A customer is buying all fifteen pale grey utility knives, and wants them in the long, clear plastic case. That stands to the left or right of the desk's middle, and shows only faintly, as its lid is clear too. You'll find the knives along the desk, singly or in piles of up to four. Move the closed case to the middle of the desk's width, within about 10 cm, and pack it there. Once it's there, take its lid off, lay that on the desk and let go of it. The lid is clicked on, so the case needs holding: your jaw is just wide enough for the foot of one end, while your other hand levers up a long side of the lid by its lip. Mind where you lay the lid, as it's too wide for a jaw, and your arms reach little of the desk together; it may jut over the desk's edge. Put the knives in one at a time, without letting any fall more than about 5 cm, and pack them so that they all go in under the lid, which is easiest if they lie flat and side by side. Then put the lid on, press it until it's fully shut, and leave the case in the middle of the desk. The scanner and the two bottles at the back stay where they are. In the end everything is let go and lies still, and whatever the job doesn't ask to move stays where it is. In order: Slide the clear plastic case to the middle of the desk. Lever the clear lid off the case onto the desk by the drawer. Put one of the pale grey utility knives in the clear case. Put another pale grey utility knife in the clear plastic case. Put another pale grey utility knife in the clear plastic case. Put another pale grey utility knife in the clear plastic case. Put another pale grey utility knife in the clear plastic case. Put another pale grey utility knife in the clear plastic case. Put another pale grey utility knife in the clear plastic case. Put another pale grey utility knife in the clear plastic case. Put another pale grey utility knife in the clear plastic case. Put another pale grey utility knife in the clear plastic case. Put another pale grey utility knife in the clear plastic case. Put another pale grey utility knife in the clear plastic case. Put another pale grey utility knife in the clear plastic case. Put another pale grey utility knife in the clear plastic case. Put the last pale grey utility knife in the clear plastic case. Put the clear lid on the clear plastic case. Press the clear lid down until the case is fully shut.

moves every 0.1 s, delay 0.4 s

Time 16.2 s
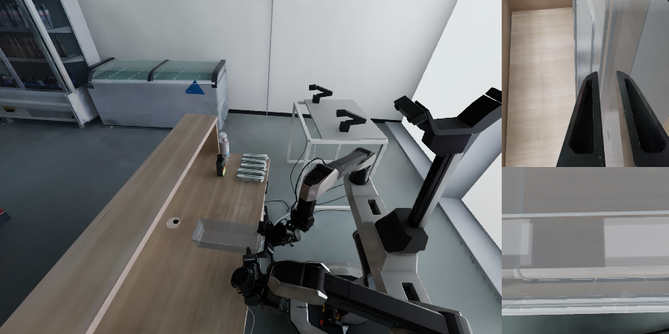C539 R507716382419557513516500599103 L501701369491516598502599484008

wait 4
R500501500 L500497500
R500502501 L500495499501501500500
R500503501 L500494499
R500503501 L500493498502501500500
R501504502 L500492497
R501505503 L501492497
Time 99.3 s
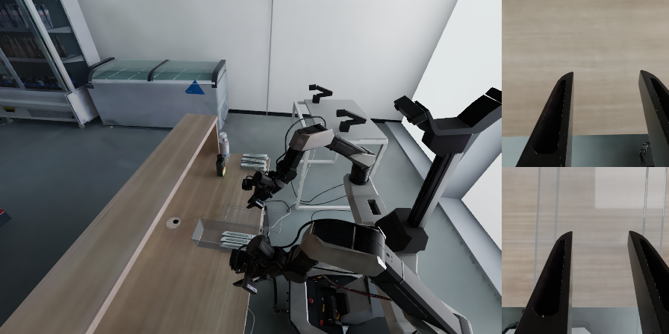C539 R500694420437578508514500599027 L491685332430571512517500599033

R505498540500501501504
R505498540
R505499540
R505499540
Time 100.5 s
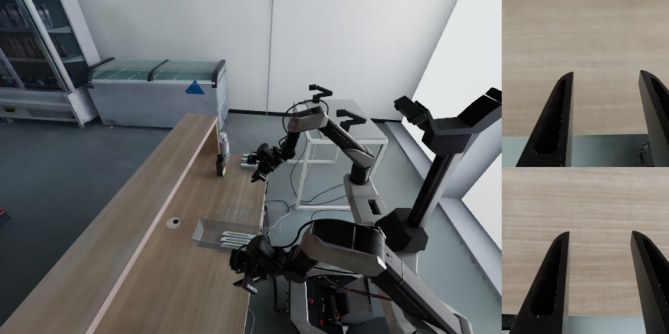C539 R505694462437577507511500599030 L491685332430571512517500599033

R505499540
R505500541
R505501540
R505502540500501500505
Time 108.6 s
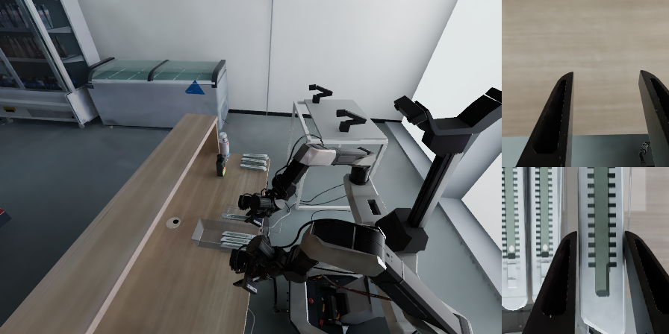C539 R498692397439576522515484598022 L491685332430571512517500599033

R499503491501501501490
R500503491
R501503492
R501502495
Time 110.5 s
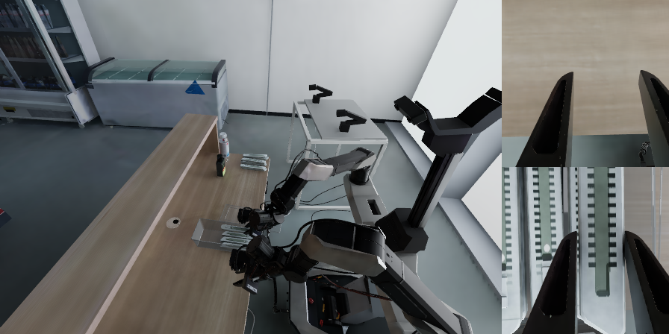C539 R497704390439575523516483597022 L491685332430571512517500599033

R497500502
R498501502
R499501503
R499502503
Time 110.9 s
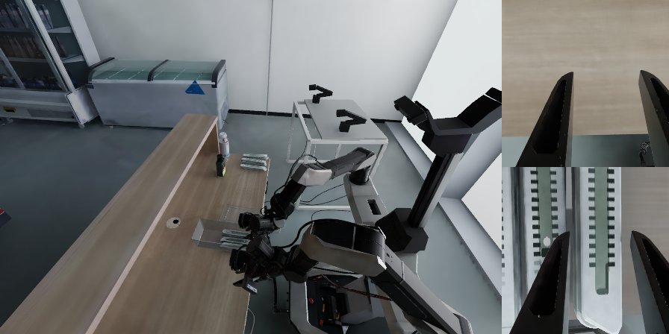C539 R498709390439576523516483597029 L491685332430571512517500599033

R499483502
R500464501
R499455508
R497451514498499503500
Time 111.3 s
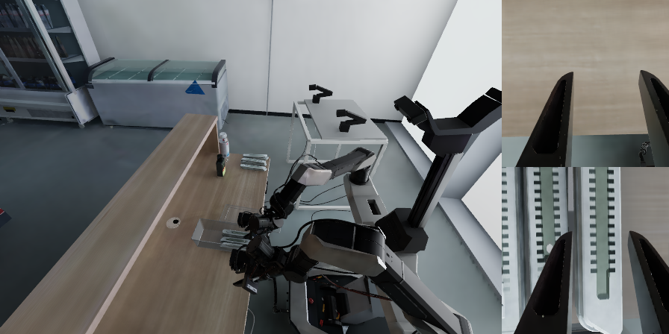C539 R497708390439576523516483597027 L491685332430571512517500599033

R500468527497499502500
R502482537497500501500
R502490534
R503493533
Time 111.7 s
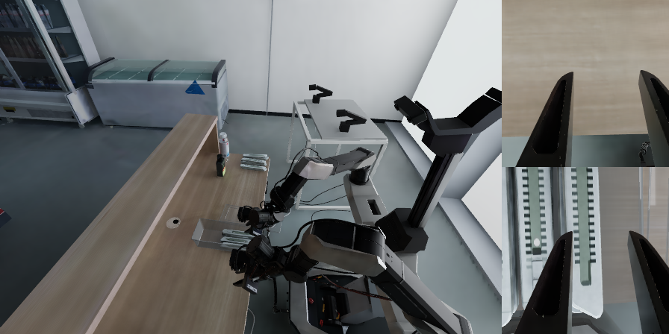C539 R498700392440577524516482597027 L491685332430571512517500599033

R503495534498499501500
R504495537
R503494542498501501500
R503493541
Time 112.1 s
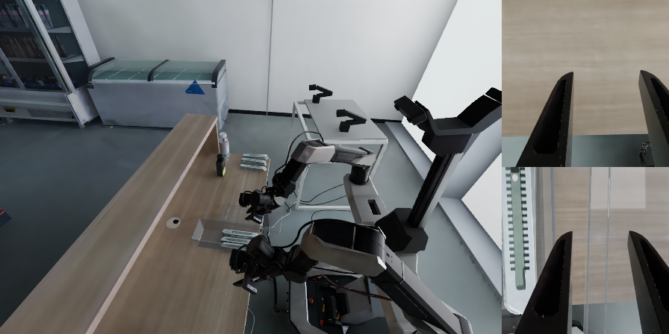C539 R499695404439577522516485598027 L491685332430571512517500599033

R504494540499500501500
R503495540498500501500
R504496541
R504496541499500501500
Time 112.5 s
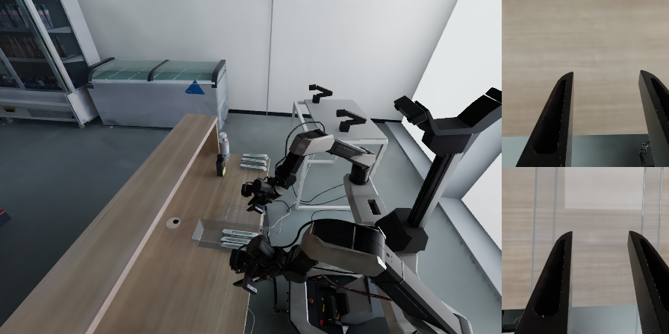C539 R500695417439577519514487598027 L491685332430571512517500599033

R504496540
R504496541498500500500
R504496540
R503496542499501501505
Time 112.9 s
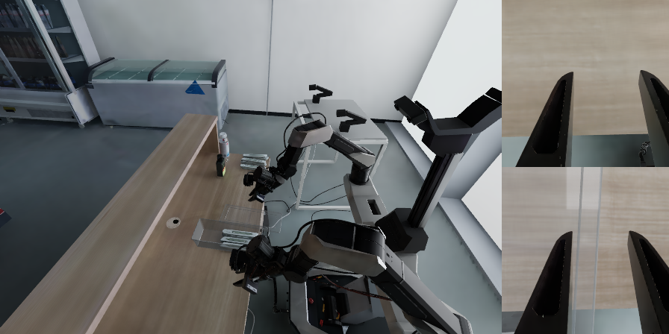C539 R502695431438577516513490599027 L491685332430571512517500599033

R504496541498501501505
R504497540
R504497541499500501500
R504497541
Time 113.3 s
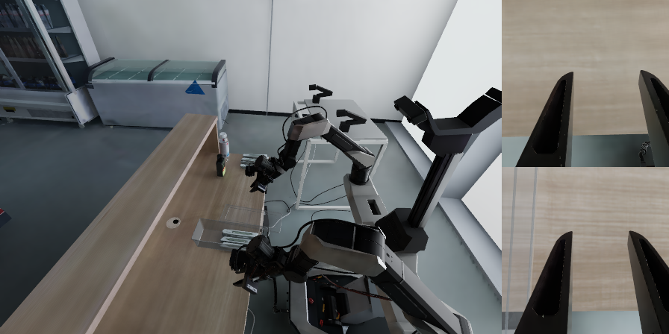C539 R503695446438577514512492599028 L491685332430571512517500599033

R505498541499501501500
R504498541498501501500
R504498541
R505498542499501500500
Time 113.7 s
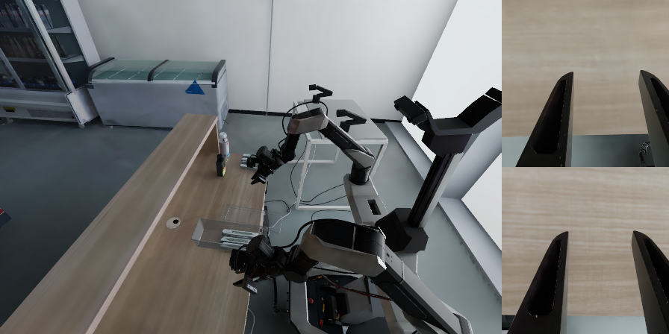C539 R505695460438577511511494599031 L491685332430571512517500599033

R505498541499500500500
R503497541499500501500
R503498541
R504500541499501501500
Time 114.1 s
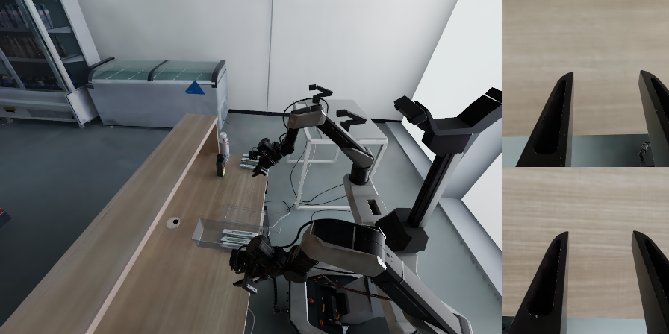C539 R507695475437577509510497599031 L491685332430571512517500599033

R505503540498500500500
R505504538
R503502527
R502505519
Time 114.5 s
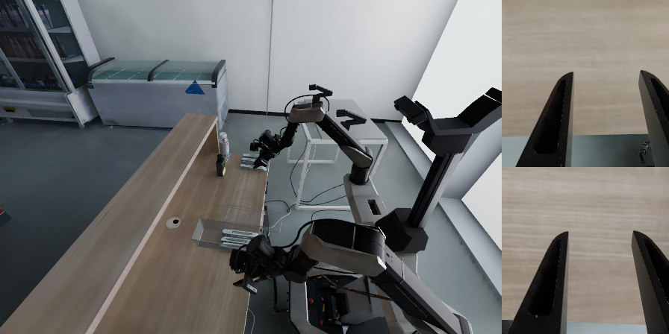C539 R508693489436576507509498600031 L491685332430571512517500599033

R502508515
R502510515
R503510514
R502508511
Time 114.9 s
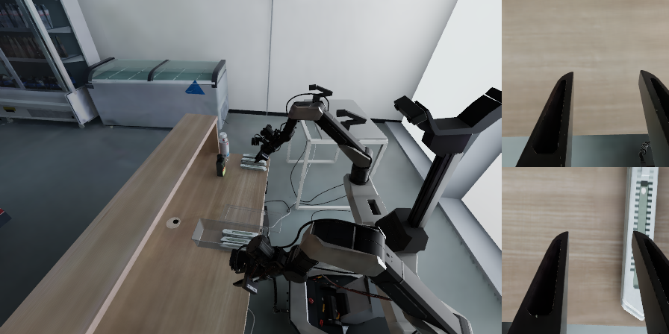C539 R509694502436576507510500599031 L491685332430571512517500599033

R501506508
R501505507
R501504507
R501504507499500500500
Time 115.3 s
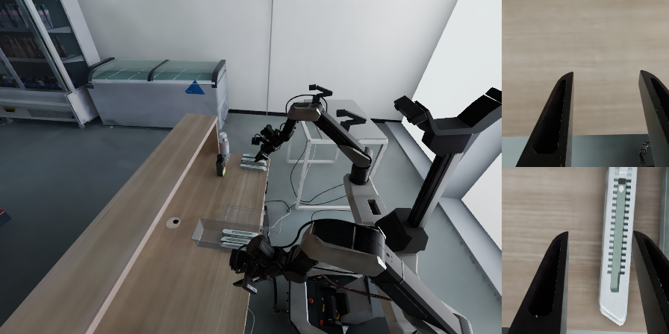C539 R510697507436576507510500600031 L491685332430571512517500599033

R501504507
R501503505
R500502502
hold
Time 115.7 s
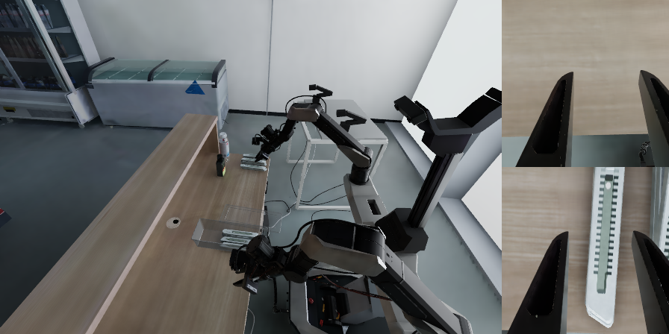C539 R510698509436577507510500600031 L491685332430571512517500599033

hold
hold
hold
R503509499500502500500
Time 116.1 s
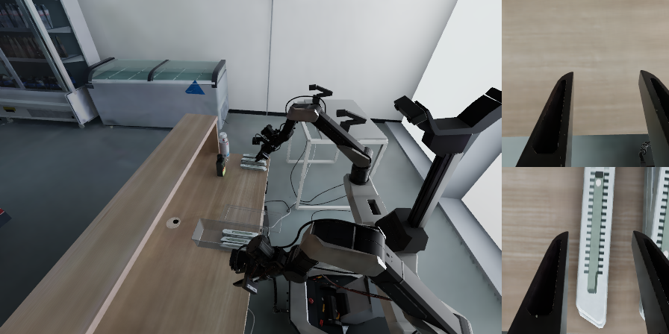C539 R510699511436577506510501599031 L491685332430571512517500599033

R506519498500505500500
R508530497500506499500
R509536495499505498500
R506532494
R504527495
R502515497500500499469
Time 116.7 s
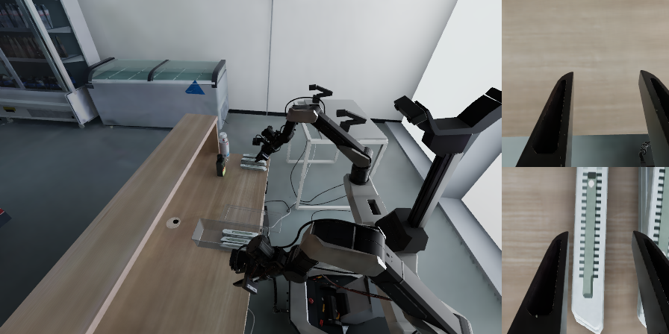C539 R510701512435575509513500599031 L491685332430571512517500599033

R500507497500500499469
R499502497500500500478
R499501497500500500479
R500502497500500500479
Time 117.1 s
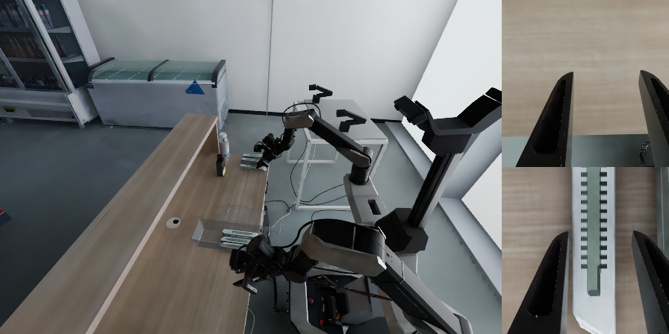C539 R513712511436576511517500599031 L491685332430571512517500599033

R499485493
R499468490
R495460474
R488456463501500503490
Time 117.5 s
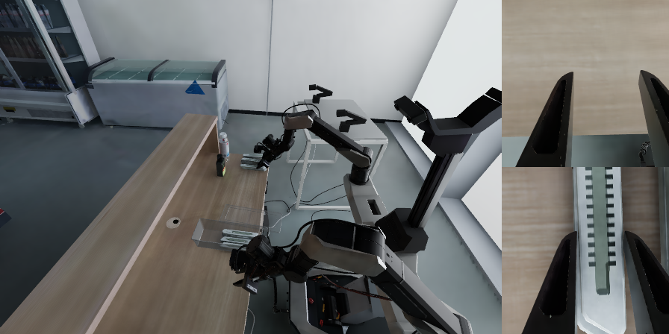C539 R513713511436576511517500598022 L491685332430571512517500599033

R488464456501498502490
R490472458501497502490
R492476465
R493482464
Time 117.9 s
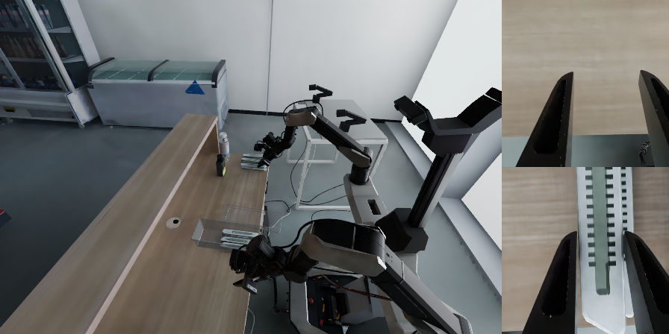C539 R514708507439578511519501598022 L491685332430571512517500599033

R493485462499499502490
R493487462
R493490462
R493492461499499501490
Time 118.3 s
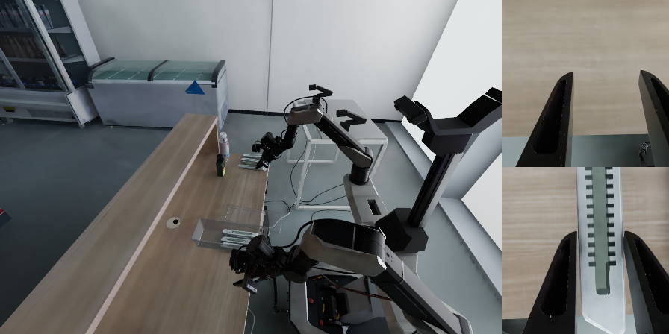C539 R511698491438578511518500598022 L491685332430571512517500599033

R494495460
R494495461498499501490
R495496460
R495495461498498502490
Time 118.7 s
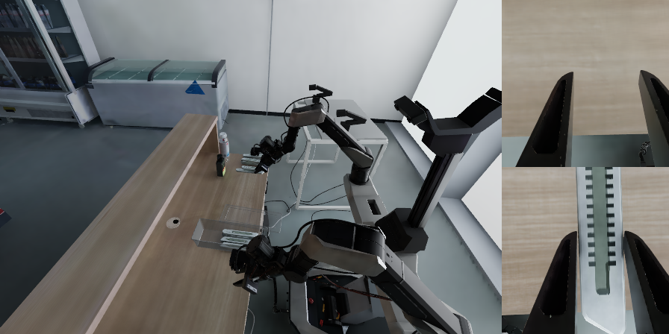C539 R509695477438577510518502598022 L491685332430571512517500599033

R494495460498498502490
R494496461
R494497461498499501490
R494496460498498501490
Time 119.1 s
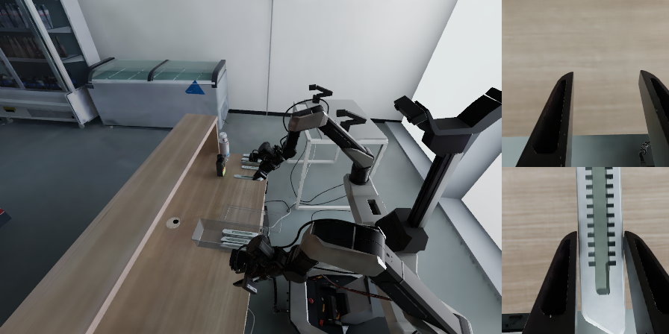C539 R507695463437577508518504598022 L491685332430571512517500599033

R494497460
R494498461498499501490
R494498460498498501490
R495499460498499501490
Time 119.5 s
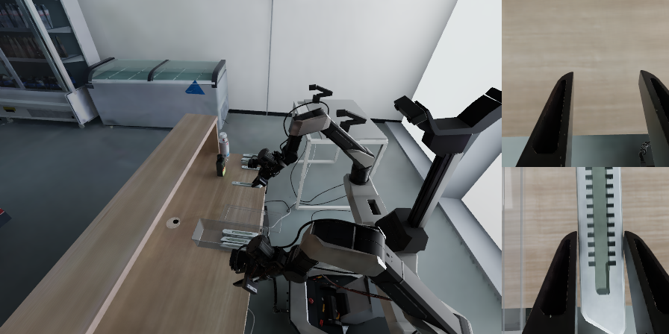C539 R505694450436577506518507598022 L491685332430571512517500599033

R495498461
R495498460498498501490
R494498460
R494498462
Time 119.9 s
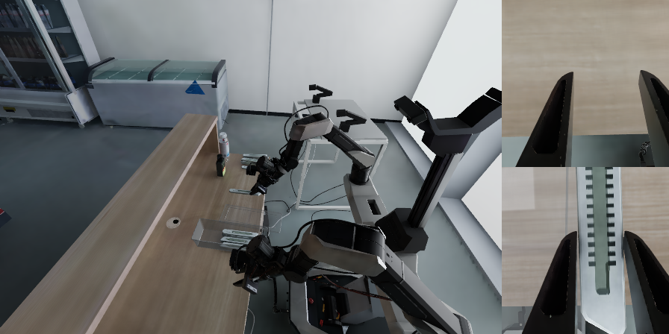C539 R503693435436577504517509598022 L491685332430571512517500599033

R495499460498499501490
R495499459
R495499461498499501490
R495499461
